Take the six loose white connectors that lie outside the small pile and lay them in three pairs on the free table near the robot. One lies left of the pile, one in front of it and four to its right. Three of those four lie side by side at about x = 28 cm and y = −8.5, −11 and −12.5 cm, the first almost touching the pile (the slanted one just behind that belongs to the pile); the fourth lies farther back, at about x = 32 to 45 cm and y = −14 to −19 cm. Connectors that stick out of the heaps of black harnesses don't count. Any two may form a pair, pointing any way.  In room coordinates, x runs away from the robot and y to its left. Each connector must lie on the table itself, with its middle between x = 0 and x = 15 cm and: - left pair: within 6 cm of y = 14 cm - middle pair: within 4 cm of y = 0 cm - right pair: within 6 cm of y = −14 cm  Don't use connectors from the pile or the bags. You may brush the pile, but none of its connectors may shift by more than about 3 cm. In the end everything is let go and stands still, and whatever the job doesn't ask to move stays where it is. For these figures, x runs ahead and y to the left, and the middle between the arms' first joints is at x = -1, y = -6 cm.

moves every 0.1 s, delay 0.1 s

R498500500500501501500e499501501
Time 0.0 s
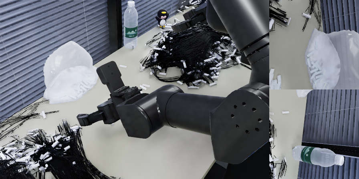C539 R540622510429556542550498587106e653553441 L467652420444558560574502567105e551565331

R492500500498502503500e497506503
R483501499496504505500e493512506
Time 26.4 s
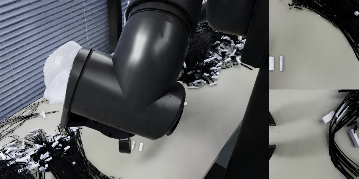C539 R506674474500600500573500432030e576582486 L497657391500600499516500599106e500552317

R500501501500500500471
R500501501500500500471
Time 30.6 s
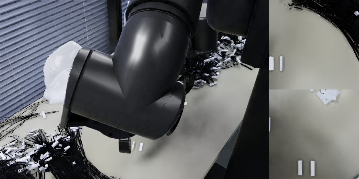C539 R529658440500600500600500510106e576576499 L497657391500600500516500599106e500552317

hold
hold
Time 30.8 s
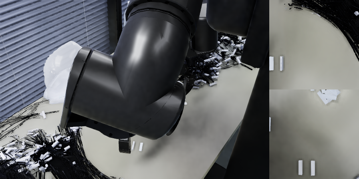C539 R529658440500600500599500510106e576576499 L497657391500600500516500599106e500552317

hold
hold
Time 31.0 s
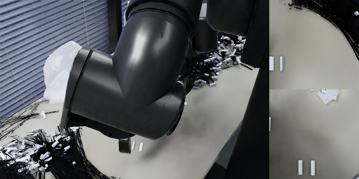C539 R529658440500600500599500510106e576576499 L497657391500600500516500599106e500552317

hold
hold
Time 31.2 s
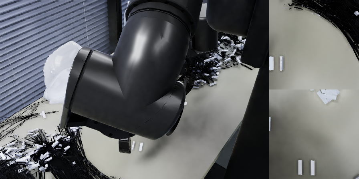C539 R529658440500600500599500510106e576576499 L497657391500600500516500599106e500552317

hold
hold
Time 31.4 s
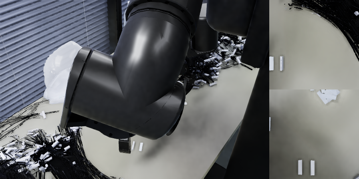C539 R529658440500600500599500510106e576576499 L497657391500600500516500599106e500552317

hold
hold
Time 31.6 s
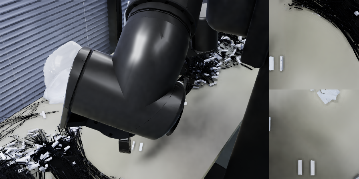C539 R529658440500600500599500510106e576576499 L497657391500600500516500599106e500552317

hold
hold
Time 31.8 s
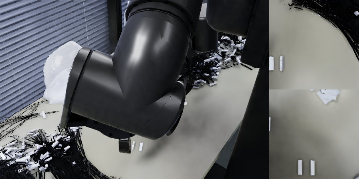C539 R529658440500600500599500510106e576576499 L497657391500600500516500599106e500552317

done
